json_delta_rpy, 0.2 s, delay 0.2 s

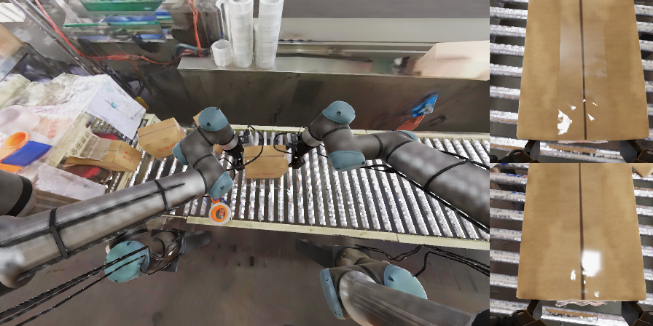R 448 -133 125, -2 25 -97, 100 10 0, 88. L 427 80 123, 2 -25 -97, -100 -10 0, 88. Camera 148 27 740, 39 6 -92, 8 -100 -4

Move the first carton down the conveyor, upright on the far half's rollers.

{"right": {"position": {"x": -0.1, "y": 0.2, "z": 3.7}}, "left": {"position": {"x": -0.4, "y": 0.6, "z": 3.8}, "rotation": {"roll": -0.2, "pitch": -0.1, "yaw": -0.1}}}
